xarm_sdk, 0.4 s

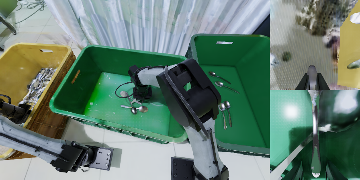R 326 22 30, 0 2 -100, 14 -99 -2, 30. L 141 646 39, 1 1 -100, 100 -1 1, 10. Camera 56 -3 653, 46 11 -88, 12 -99 -6
right.set_servo_cartesian([326.1, 22.2, 30.0, -179.1, 0.1, 8.0])
right.set_gripper_position(263)
left.set_servo_cartesian([141.3, 646.3, 39.3, 179.6, -0.6, 89.3])
left.set_gripper_position(89)

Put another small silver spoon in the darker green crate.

right.set_servo_cartesian([322.3, 20.9, 23.7, -180.0, 0.6, 8.5])
right.set_gripper_position(0)
left.set_servo_cartesian([136.5, 646.3, 25.9, 180.0, 0.5, 88.2])
left.set_gripper_position(215)
